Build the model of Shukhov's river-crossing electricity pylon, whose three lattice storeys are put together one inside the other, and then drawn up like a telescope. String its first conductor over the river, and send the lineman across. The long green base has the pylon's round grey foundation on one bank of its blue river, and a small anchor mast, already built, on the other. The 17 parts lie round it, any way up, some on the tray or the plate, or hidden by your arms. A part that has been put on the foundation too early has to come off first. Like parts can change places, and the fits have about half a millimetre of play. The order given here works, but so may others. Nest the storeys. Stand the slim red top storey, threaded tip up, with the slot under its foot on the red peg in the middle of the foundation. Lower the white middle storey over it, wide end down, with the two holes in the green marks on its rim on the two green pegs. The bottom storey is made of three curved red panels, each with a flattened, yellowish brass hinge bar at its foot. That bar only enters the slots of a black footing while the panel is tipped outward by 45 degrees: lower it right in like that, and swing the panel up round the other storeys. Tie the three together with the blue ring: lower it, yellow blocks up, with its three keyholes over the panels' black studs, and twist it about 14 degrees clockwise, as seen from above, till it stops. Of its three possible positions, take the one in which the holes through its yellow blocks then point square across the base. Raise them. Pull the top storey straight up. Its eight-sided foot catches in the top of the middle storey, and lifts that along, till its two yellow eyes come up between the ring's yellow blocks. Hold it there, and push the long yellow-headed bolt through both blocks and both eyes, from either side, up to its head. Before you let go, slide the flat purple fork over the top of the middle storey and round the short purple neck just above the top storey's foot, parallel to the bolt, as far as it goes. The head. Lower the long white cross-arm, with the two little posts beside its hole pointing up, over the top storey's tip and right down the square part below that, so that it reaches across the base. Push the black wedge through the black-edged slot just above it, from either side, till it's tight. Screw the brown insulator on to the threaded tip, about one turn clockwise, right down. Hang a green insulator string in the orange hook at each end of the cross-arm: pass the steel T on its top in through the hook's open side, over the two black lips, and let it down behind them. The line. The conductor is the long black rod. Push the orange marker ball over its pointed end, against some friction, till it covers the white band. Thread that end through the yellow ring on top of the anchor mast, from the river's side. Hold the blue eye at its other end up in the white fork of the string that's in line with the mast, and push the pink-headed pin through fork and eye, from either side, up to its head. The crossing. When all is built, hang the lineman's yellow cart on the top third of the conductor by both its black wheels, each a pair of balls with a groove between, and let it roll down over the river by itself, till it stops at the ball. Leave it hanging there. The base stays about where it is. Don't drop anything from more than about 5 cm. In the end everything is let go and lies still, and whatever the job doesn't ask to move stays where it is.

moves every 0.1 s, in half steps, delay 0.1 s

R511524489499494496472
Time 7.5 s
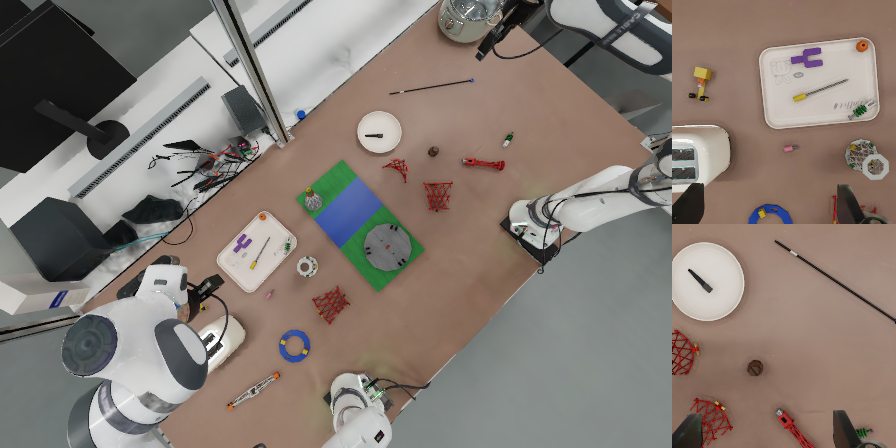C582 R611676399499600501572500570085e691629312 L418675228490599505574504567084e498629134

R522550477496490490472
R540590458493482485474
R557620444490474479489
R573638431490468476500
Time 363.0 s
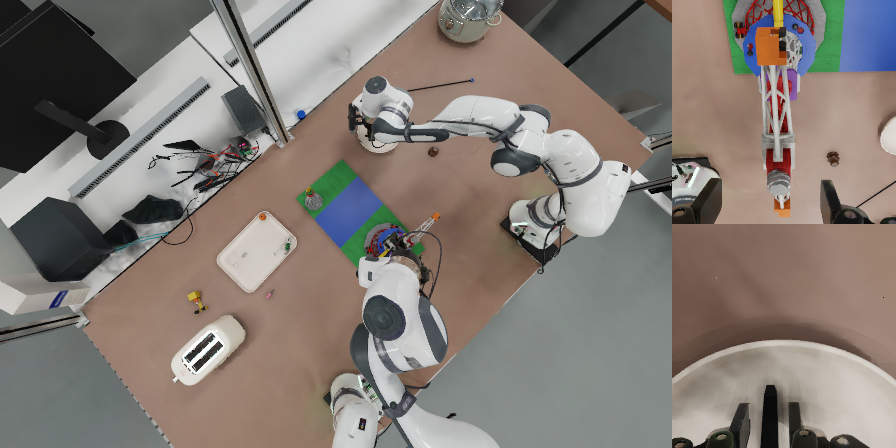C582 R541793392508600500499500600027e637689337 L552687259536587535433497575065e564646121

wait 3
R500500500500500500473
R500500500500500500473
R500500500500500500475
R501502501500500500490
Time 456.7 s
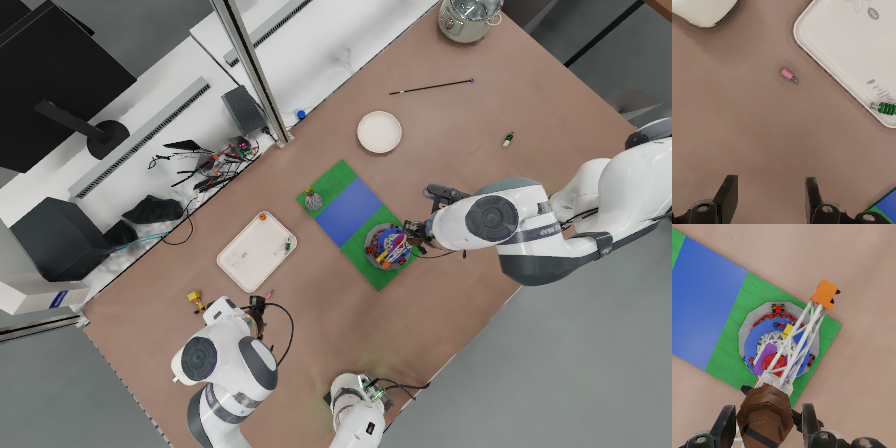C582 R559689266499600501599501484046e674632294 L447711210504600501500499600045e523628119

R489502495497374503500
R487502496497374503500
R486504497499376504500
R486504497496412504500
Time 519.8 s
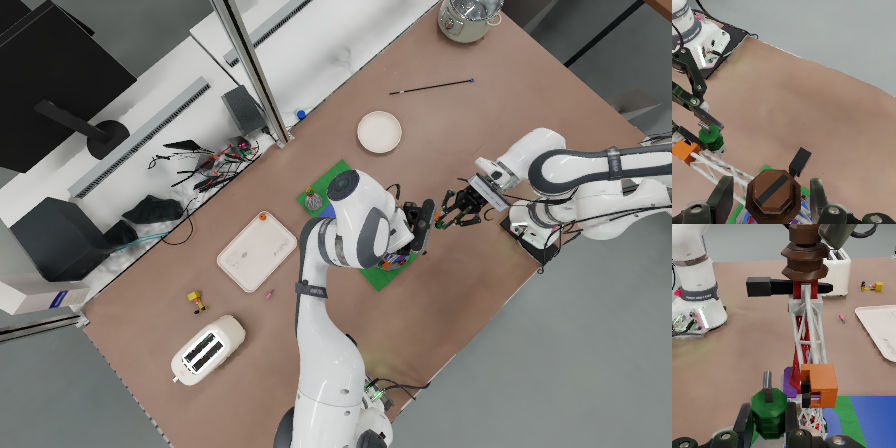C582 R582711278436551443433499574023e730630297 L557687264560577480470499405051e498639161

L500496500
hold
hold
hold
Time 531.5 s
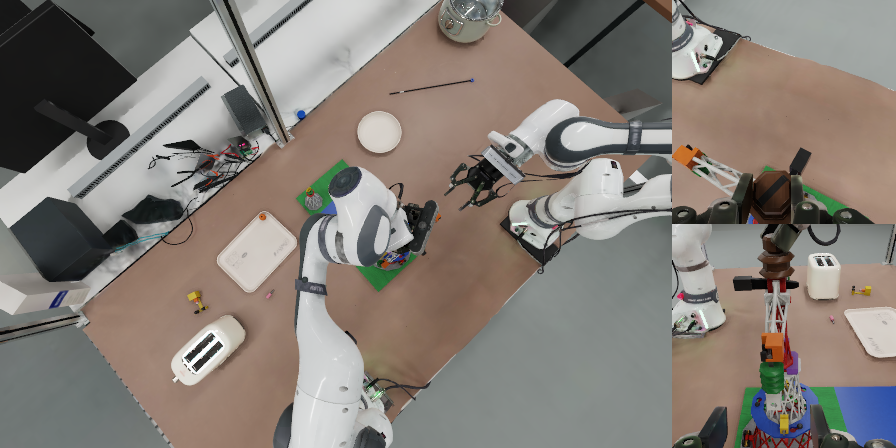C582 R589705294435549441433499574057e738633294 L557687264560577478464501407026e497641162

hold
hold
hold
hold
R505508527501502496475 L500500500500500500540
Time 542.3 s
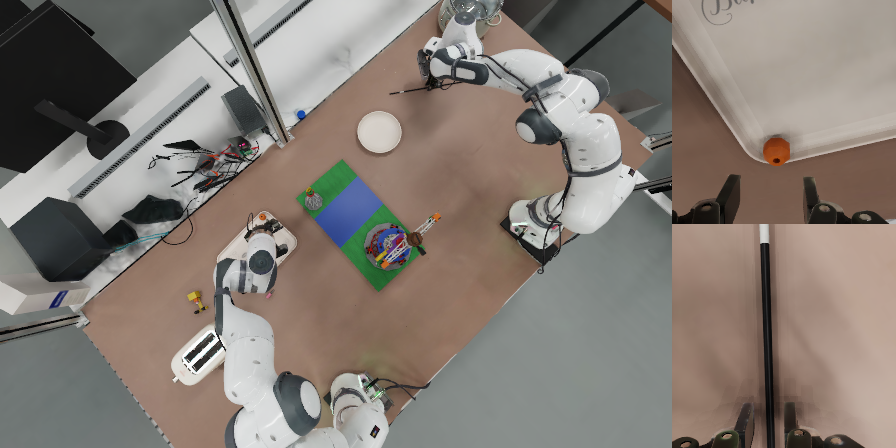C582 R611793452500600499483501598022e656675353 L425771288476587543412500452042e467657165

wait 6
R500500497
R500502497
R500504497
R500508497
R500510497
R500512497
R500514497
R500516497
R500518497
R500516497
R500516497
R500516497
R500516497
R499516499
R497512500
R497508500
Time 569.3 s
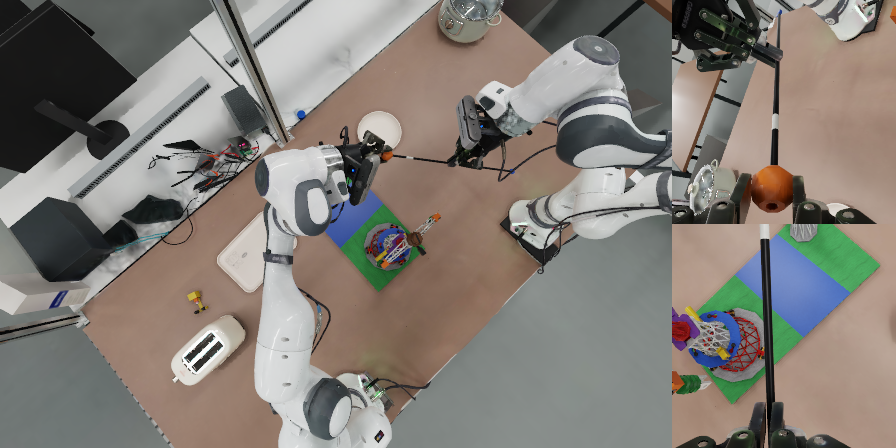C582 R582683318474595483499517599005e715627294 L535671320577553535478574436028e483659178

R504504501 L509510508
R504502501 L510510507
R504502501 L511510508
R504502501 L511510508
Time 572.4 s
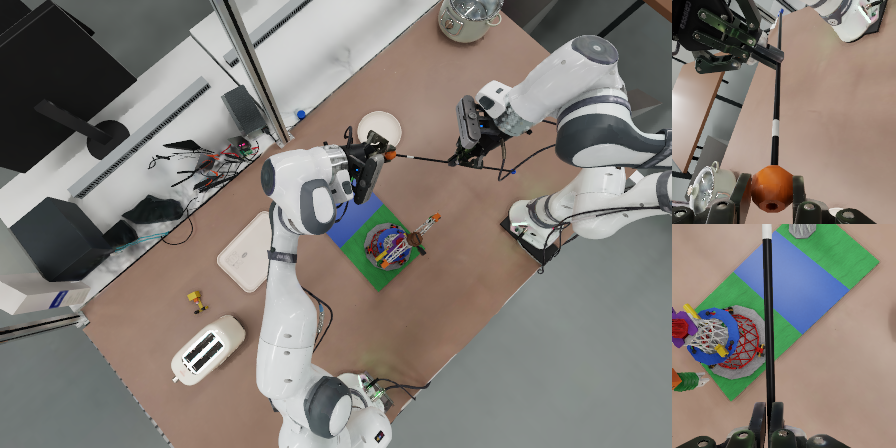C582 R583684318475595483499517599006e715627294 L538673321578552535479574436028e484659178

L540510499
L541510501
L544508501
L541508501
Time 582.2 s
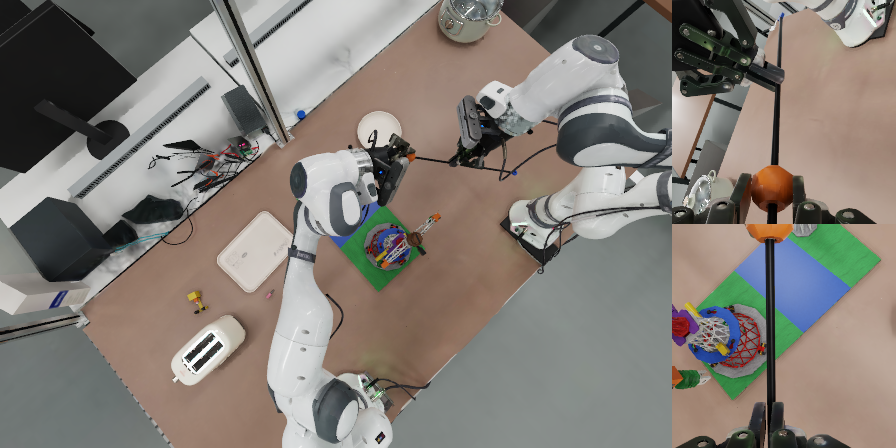C582 R584684318475595483500518598006e716627294 L552676321578552536479574436028e487657178

R494498500 L511500494
R494498500 L511500494
R493498499 L510500493
R492498500 L510502493
R492498500 L510502493
R492498500 L511502494
R492498500 L513502493
R492498500 L513502493
R492498500 L511502494
R492498500 L511502494
R492498500 L510502493
R492498500 L510502493
R492498500 L510502493
R492498500 L510500493
R492498500 L508500494
R496498499501500501520 L508500494
R499500499500500500520 L508500494
R499500499500500500520 L508500494
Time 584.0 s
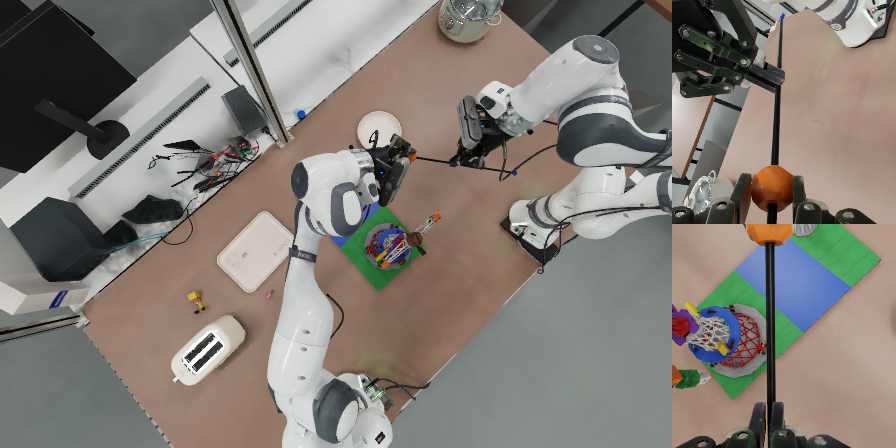C582 R584684317475595483499517598017e716627294 L552676321577552536480575436028e487657178

R500500503500502500509 L507502490
R506482511 L504502490
R509464517 L498500490
R514446520500502497500 L498500490
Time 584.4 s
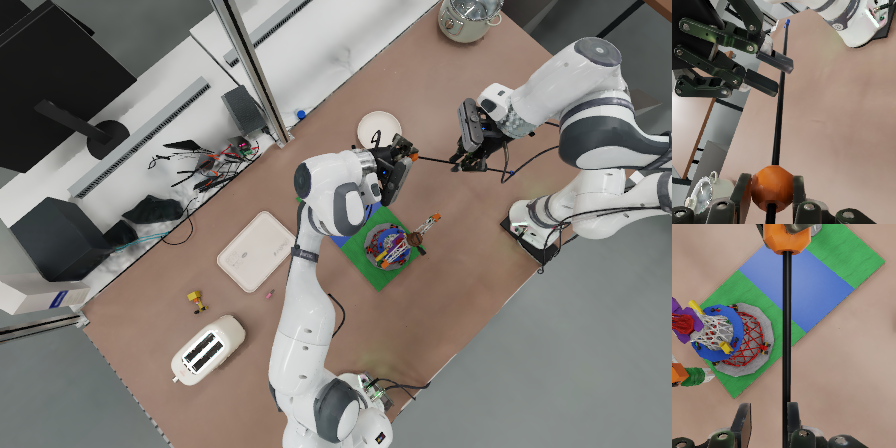C582 R585683316475595483497517598026e717627294 L553677321578552536480575436028e487657178

R516432524500498497500 L497500492
R516438524501476490508 L497500492
R514450522501454482508 L497498492
R507464521502444477507 L497498492
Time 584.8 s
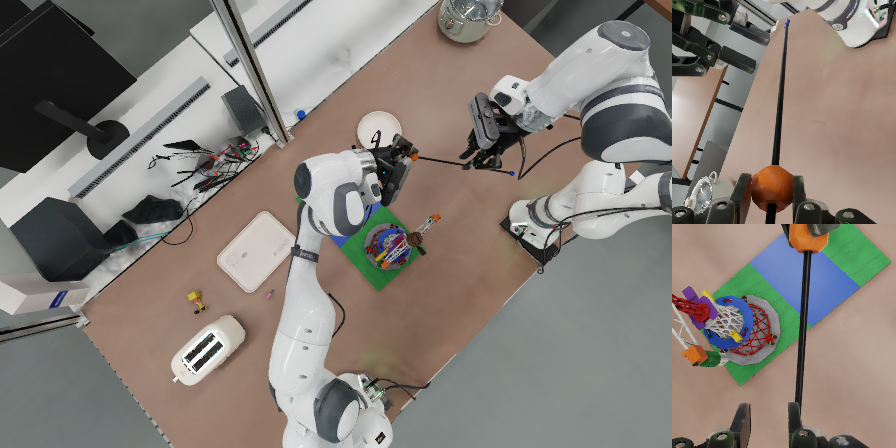C582 R590674315480596480486517597034e716627294 L553677321578552536480574436028e487657178

R490476521501442476500 L497498492
R478488523504448476500 L497498492
R476494524504452476500 L497498494
R478496526505452477500 L499498496
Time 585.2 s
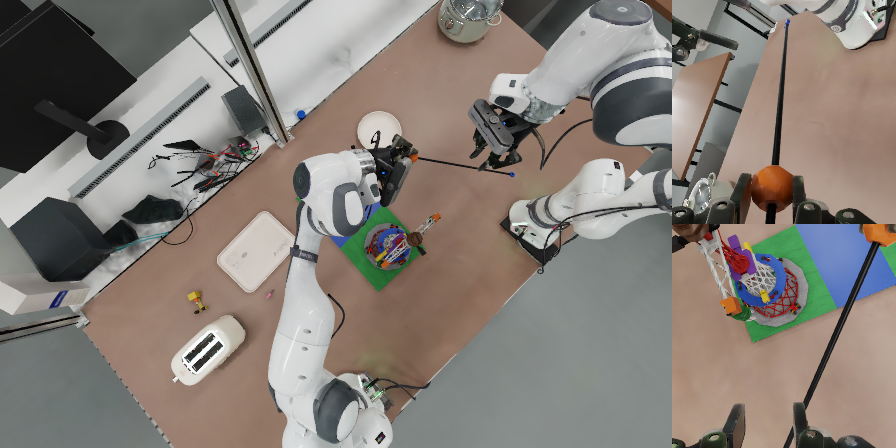C582 R594670313496597475458521588034e709626297 L553677320578552535479574436028e487657178

R483494526505450477500
R485494527507452479500
R486494528507454479500
R485496527508454480500
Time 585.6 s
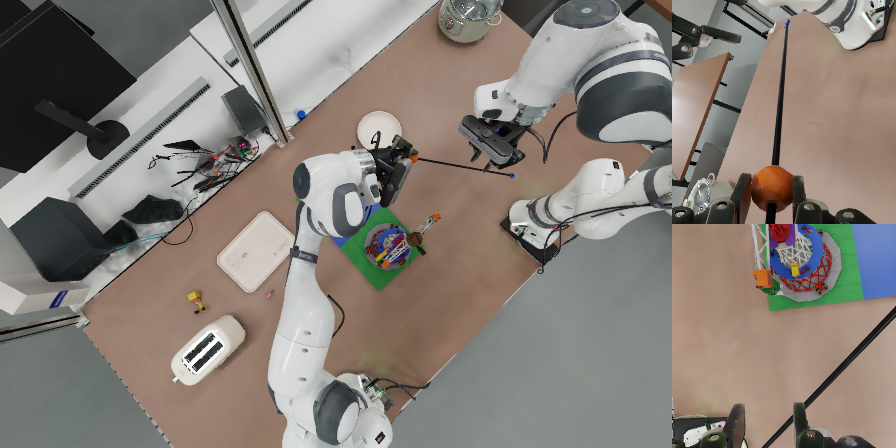C582 R595669312512597477437525573034e698626299 L553676320578552535479574436028e487657178

R486498526510452479500
R486500526510452479500
R486500523510452479500
R485502521510452479500
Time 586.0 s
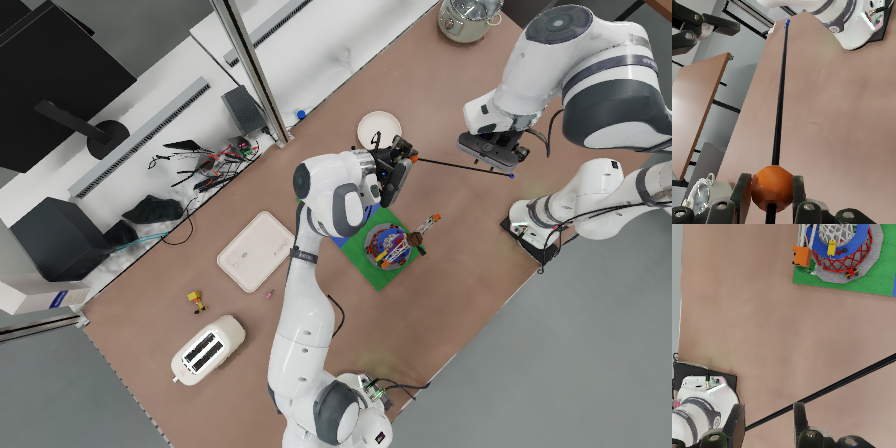C582 R598667311526595483421531554034e690628300 L553676320578552535479574436028e487657178

R485504521507450479500
R483506520507450479500
R483508520508452480500
R483510520508452480500
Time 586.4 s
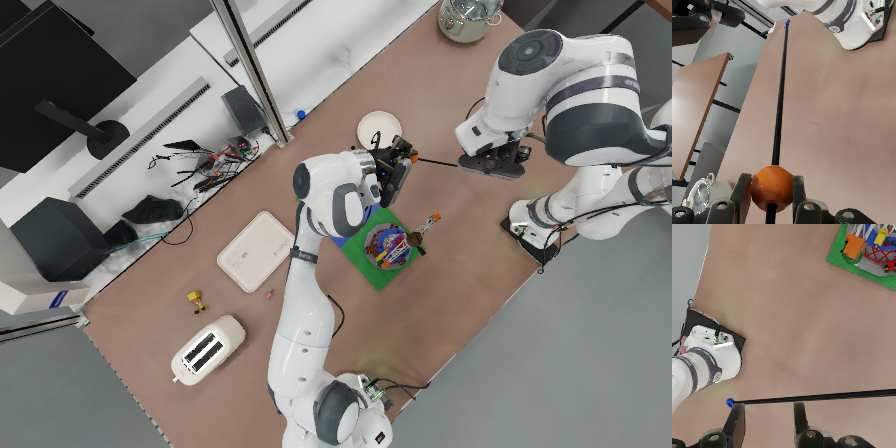C582 R600667310538592493412538530034e683629300 L553676320578552535479574436028e487657178

R485512519508452480500
R488512519508450480500
R488514519508448480500
R489514517508450480500
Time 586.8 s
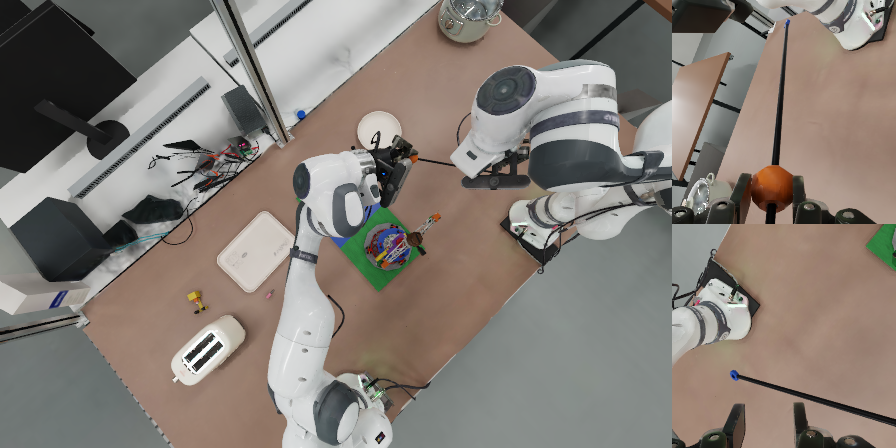C582 R601668310546589506411546504034e679631299 L553676320578552535479574436028e487657178

R488516516508450480500
R489520514508448480500
R492524514508444480500
R496528513508444477500
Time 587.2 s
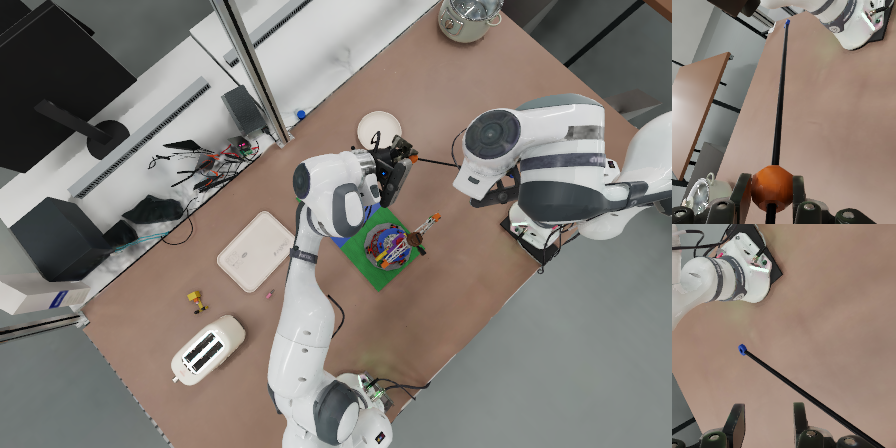C582 R602669309550584521418553479034e677631297 L553677320578552535479574436028e487657178

R500532514510446479500
R503534514510442479500
R504536515508438480500
R506536517507436482500
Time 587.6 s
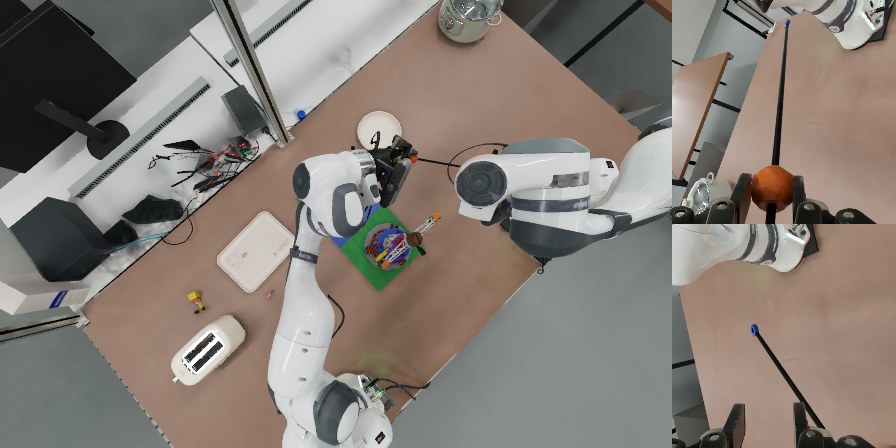C582 R602672307551578537436563456034e679631294 L553677320578552535479574436028e487657178

R510536518508438483500
R513538518508436483500
R513542518508432483500
R510540518508438486500
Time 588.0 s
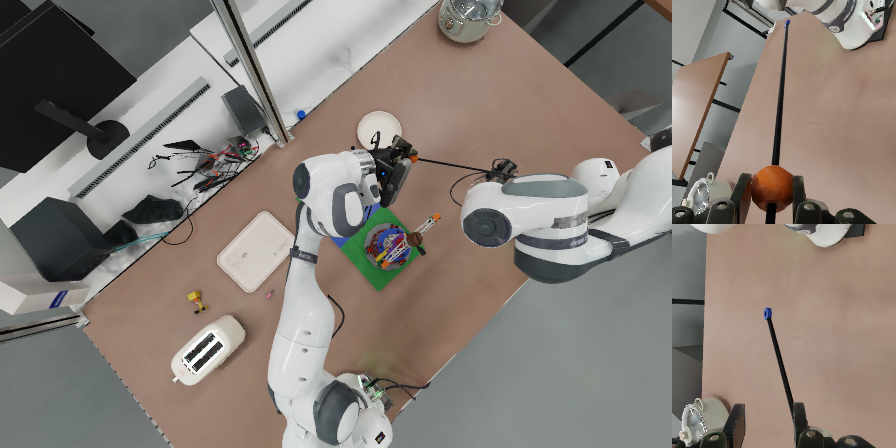C582 R604677306543573553461568438034e685629292 L553677320578552535479574436028e487657178

R509536520508448489500
R505524521508466494500
R496514524508482500500
R489508526507492504500
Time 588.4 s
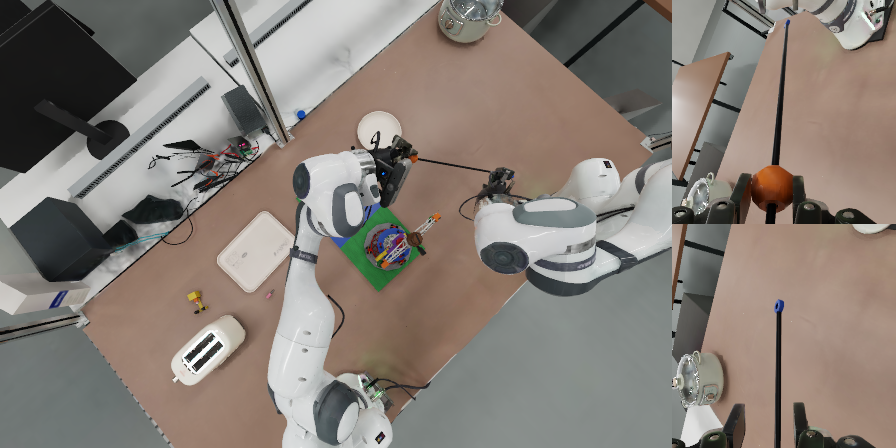C582 R607681305536570562480570432034e693627291 L553677320578552535479574436028e487657178

R485504524506496506500
R482504524506498506500
R481502523506498506500
R486504520
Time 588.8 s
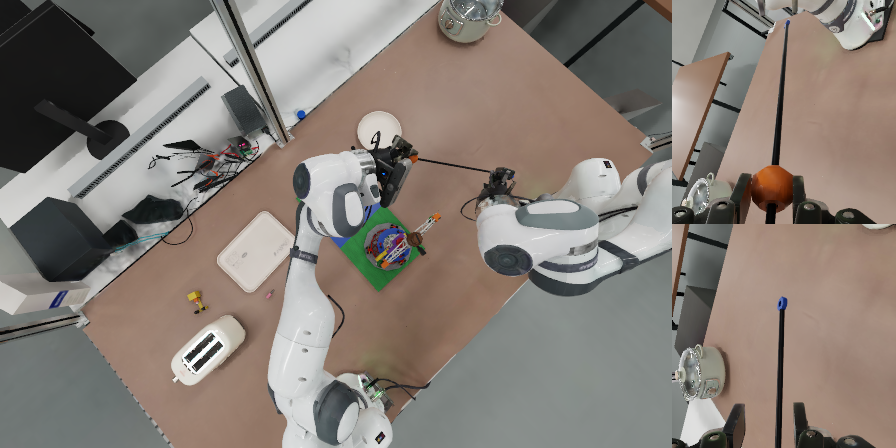C582 R606681306534569563480571433034e694627291 L553677320578552535479574436028e487657178

R492504514
R496502510
R499500504
hold
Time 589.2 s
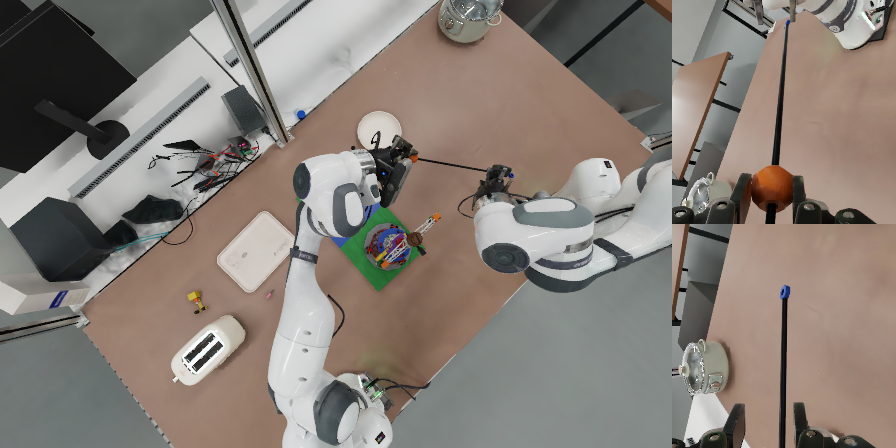C582 R605681308533569564479572434034e694627291 L553677320578552535479574436028e487657178

hold
hold
R509514506493500502500
R517530514487500504500
R524544521485502504500
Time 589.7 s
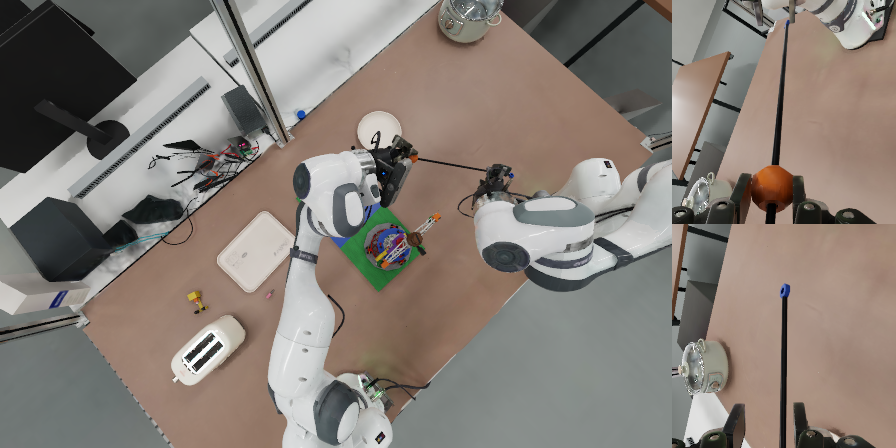C582 R605682309532570564479571433034e696627292 L553677320578552535479574436028e487657178

R531548522483502503500
R533544515484502502500
R528538508486502500500
R524532504489502500500
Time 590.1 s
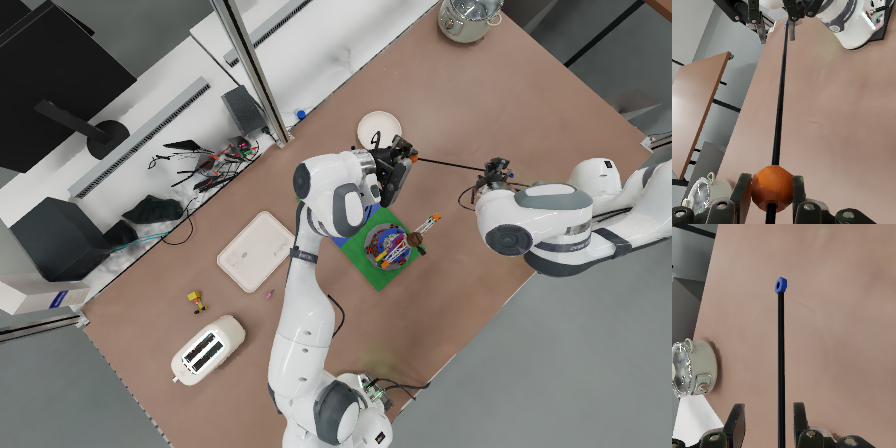C582 R607687314531573561477568430034e700626293 L553676320578552535479574436028e487657178

R520528500492502500500
R514524497492502500500
R514522497492502500500
R513522498492502500500
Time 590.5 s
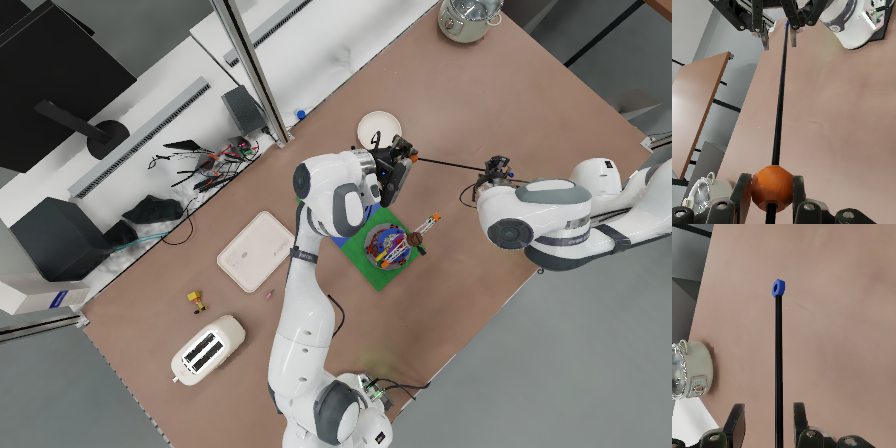C582 R609690316531574560477567430034e703626293 L553676320578552535479574436028e487657178

R513522498492502500500
R511518497492502500500
R510514493492502500500
R510508490493502499500
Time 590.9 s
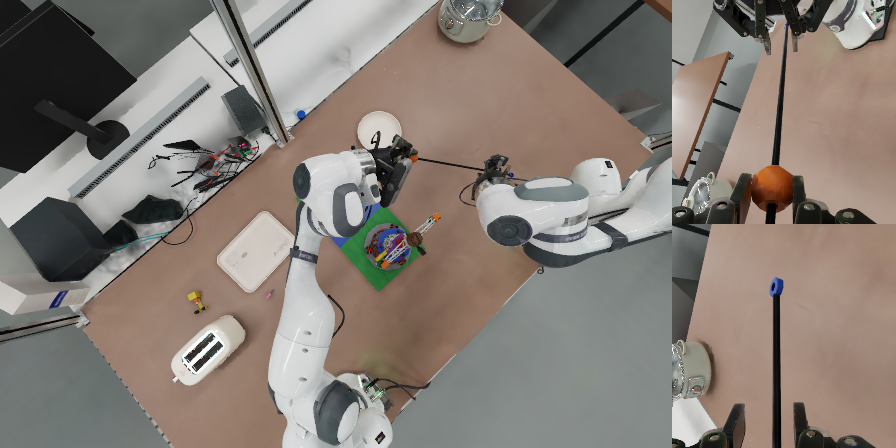C582 R610692317530574560477567429034e704626293 L553676320578552535479574436028e487657178

R507506487493502499500
R507506487493502499500
R505506489493502499500
R504504490493502499500
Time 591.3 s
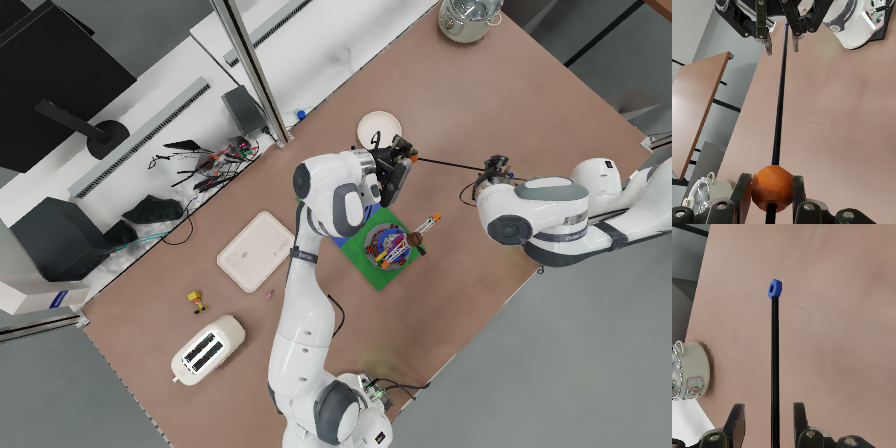C582 R611693317531574560477567429034e705626293 L553676320578552535479574436028e487657178

R504502493
R501500496
hold
hold
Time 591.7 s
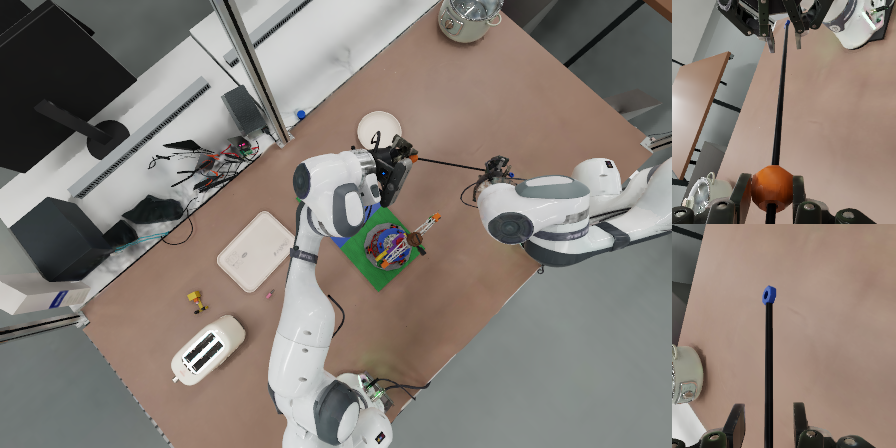C582 R611693316531576557477565427034e705626293 L553676320578552535479574436028e487657178

hold
hold
R497498500500500500466
R497498500500500500466
R497498500500500500468
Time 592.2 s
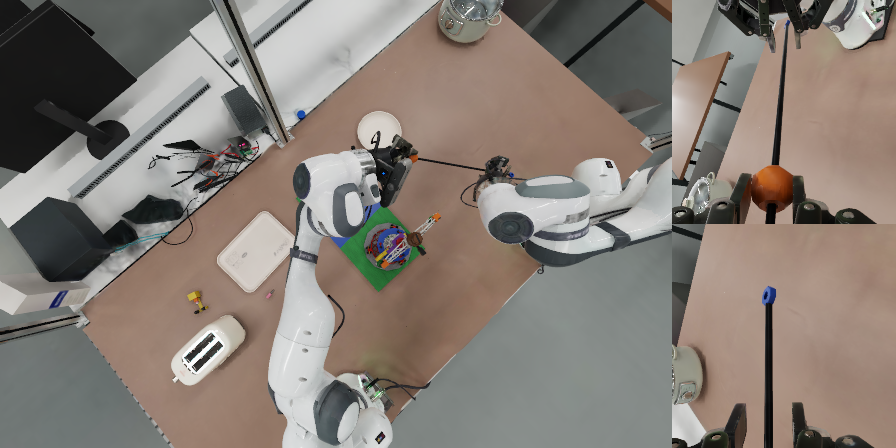C582 R611693316531576557477565427017e705626293 L553676320578552535479574436028e487657178

R497498500500500500484
R499498499500500500495
R499498499500500500495
R499498499500500500495
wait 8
L501500499500500500520
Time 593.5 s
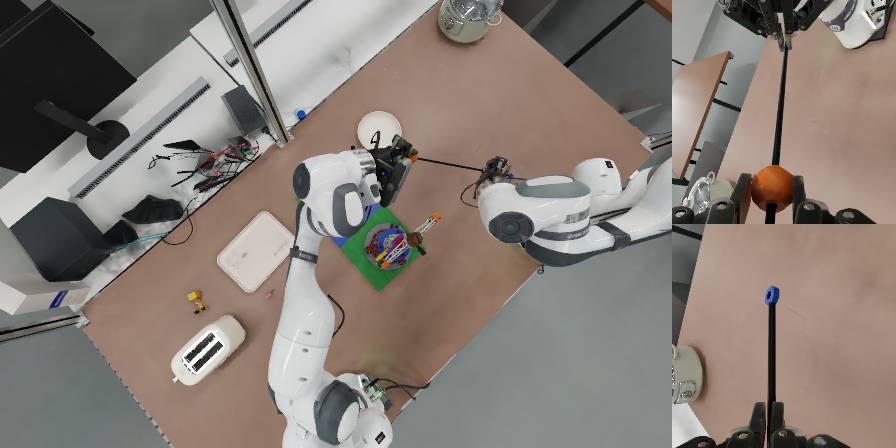C582 R611693316531576557477565427006e705626293 L553676320578552535479574436028e487657178

L500500500500500500520
L500500500500500500520
L500500500500500500514
L483490492
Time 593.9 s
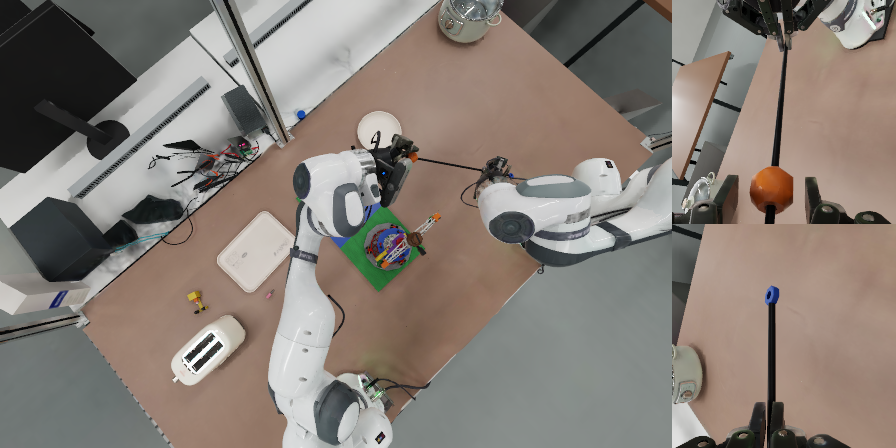C582 R611693316531576557477564427006e705626293 L553676320578552535479574436048e487656178

L467480485
L453470479
L443466470
L430456457
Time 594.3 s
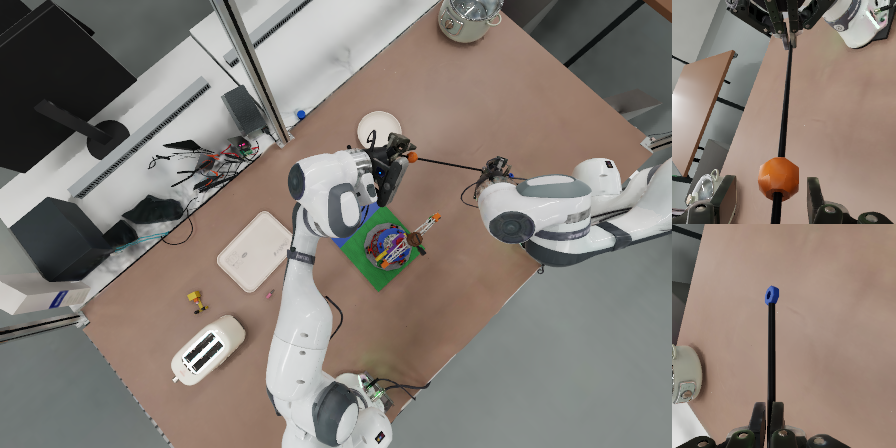C582 R611693316531576557477564427006e705626293 L548673320578551536481574436048e486655176

L419450449
L404474432494496506500
L396504418490488507500
L394554403482478510500
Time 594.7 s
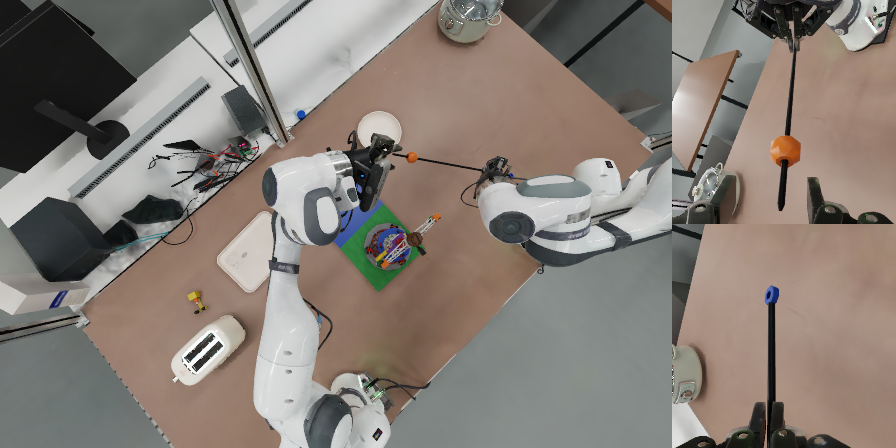C582 R611693316531576557477564427006e705626293 L538666315578551537483574434048e483652171

L396596388475472515500
L395626381471466519500
L394642380471462522500
L389648379469458523500
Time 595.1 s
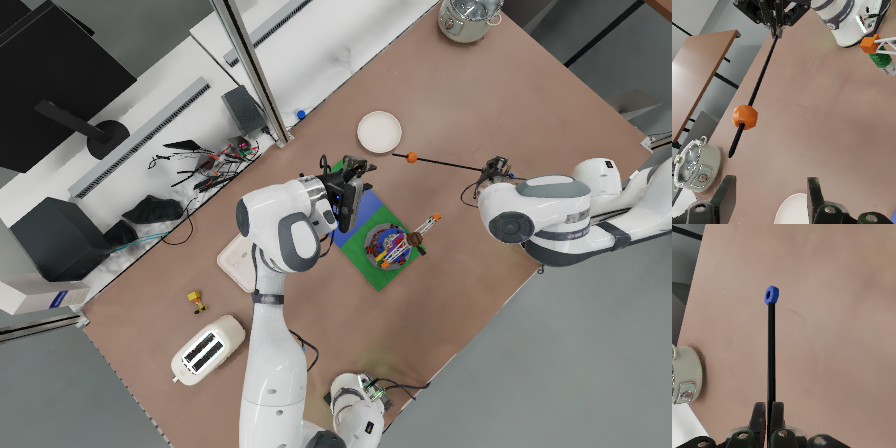C582 R611693316531576557477565427006e705626293 L521674300573556541494564424048e482641154

L386650379468456525500
L382650380466456526500
L379648380465456527500
L381644379465456527500
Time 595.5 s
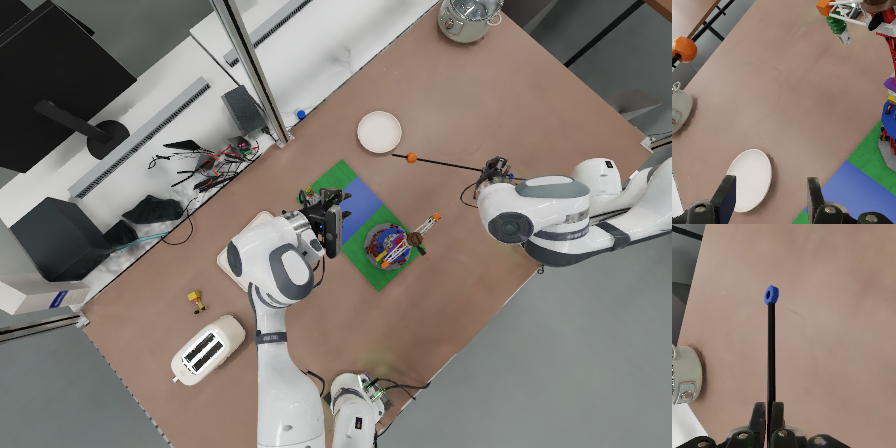C582 R611693316531576557477565427006e705626293 L506691286562565545508552415048e495632141

L379638377465458525500
L378632376465458525500
L379628375466460523500
L382622374465458519500
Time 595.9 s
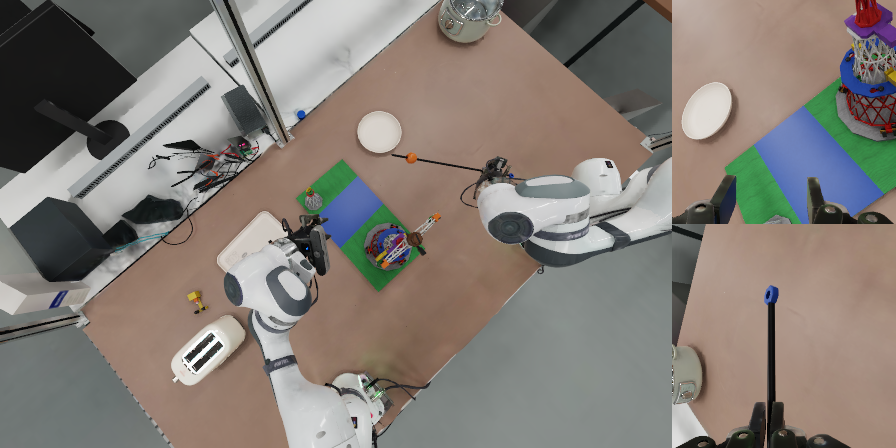C582 R611693316531576557477565427006e705626293 L492707273549575545520540411048e510629138

L384620376465458516500
L384618379466456515500
L381620379466458517500
L379622375463458518500
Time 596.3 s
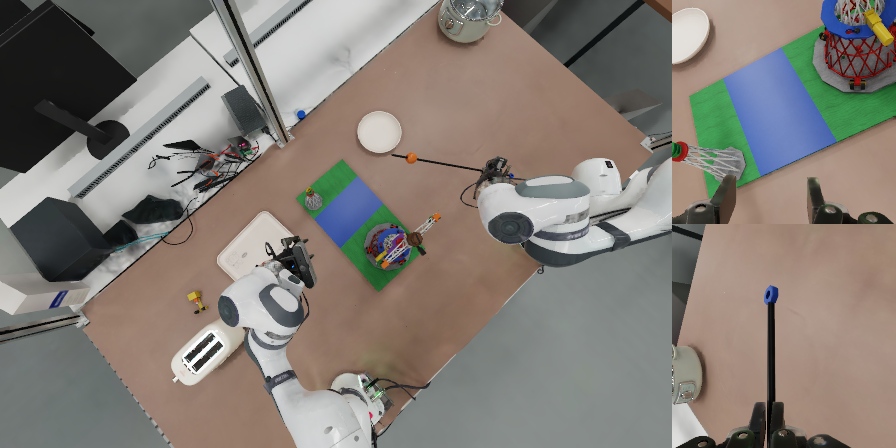C582 R611693316531576557477565427006e705626293 L474724257536584541539527412048e517629137

L381622373462460519500
L382620372463460518500
L385620374462460516500
L391620377463462515500
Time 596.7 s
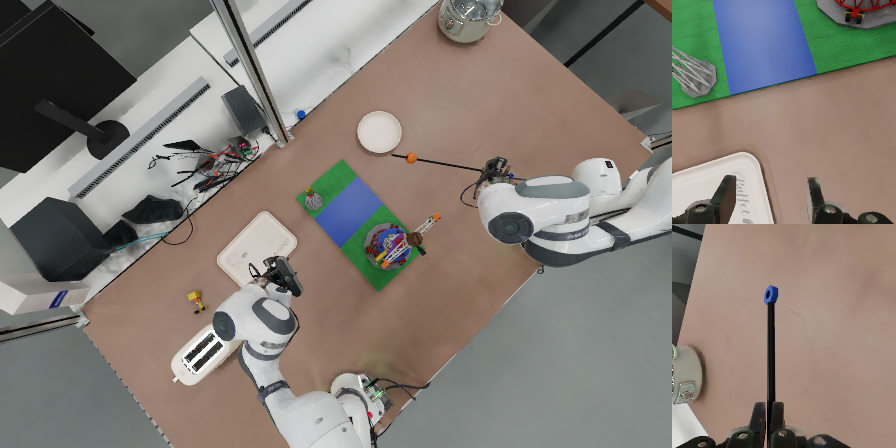C582 R611693316531576557477565427006e705626293 L457740240522592533556516419048e515629138

L394620383463462512500
L398620390466464509500e371502478
L399620397472464506500
L412612412479468502500
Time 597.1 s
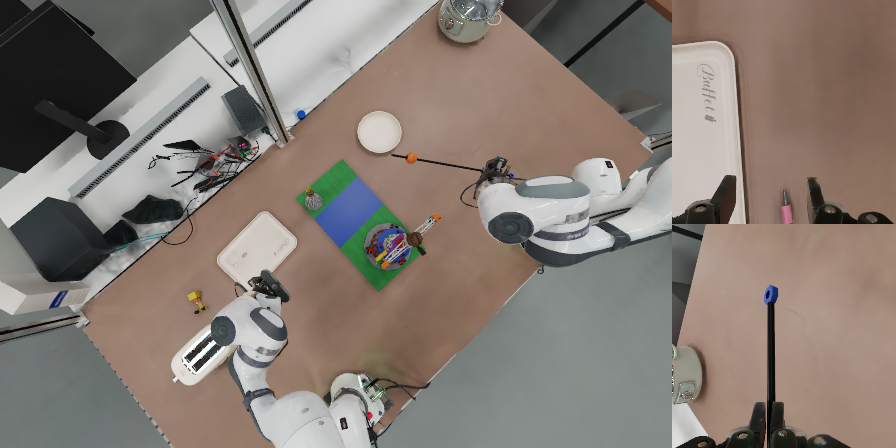C582 R611693316531576557477565427006e705626293 L439755222507598516572506431048e505630137

L424606426483472497500
L444590443487478496500
L457574458491484497500
L479548482496492499500
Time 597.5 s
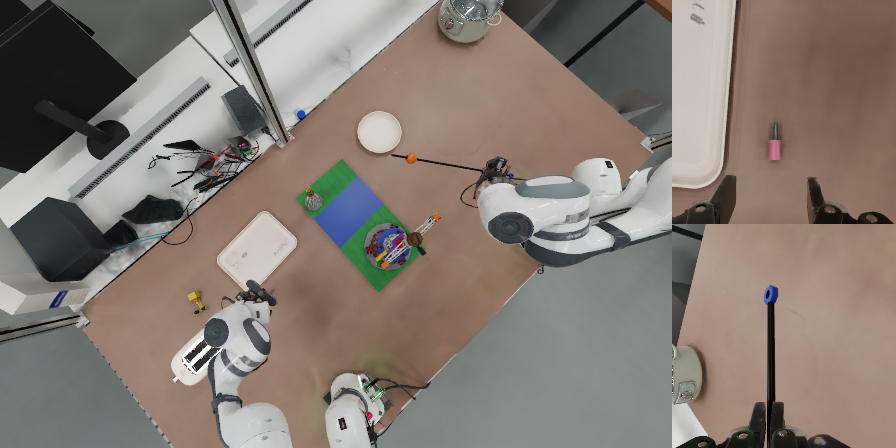C582 R611693316531576557477565427006e705626293 L428768210505599509582500443048e486632132

L490524496
L497510503
L500504503497504503500
L500504500497504503500
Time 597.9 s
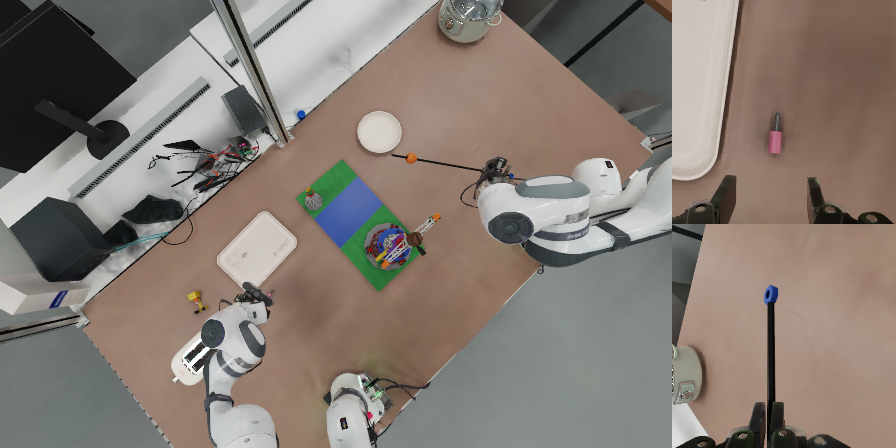C582 R611693316531576557477565427006e705626293 L427771210506599509584500445048e480633130

L499506496497506503500
L499506496
L500506497
L501506499
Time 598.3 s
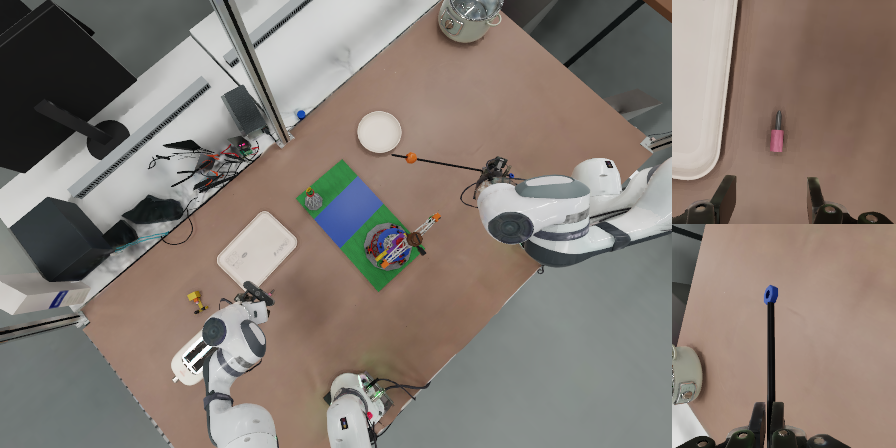C582 R611693316531576557477565427006e705626293 L426771210505600507582500443048e480634130

L503504500
L503504500
L503504500
hold
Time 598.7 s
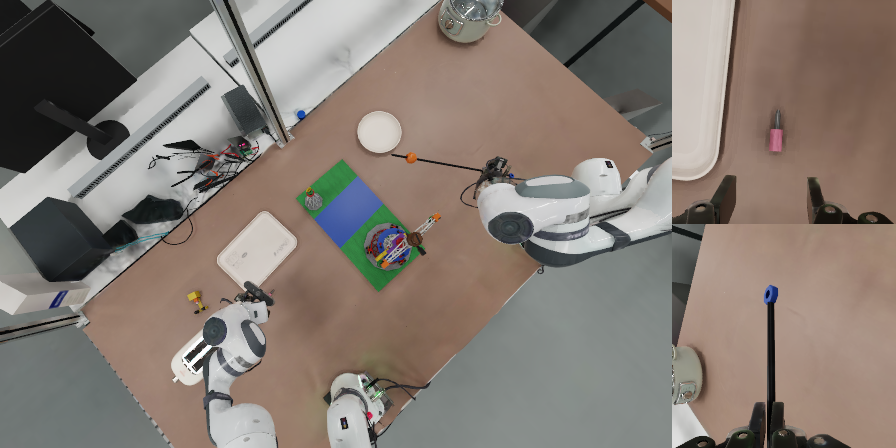C582 R611693316531576557477565427006e705626293 L427771210505600507582500443048e480634130

hold
hold
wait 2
L502520507490504510500
L506540514480510517500
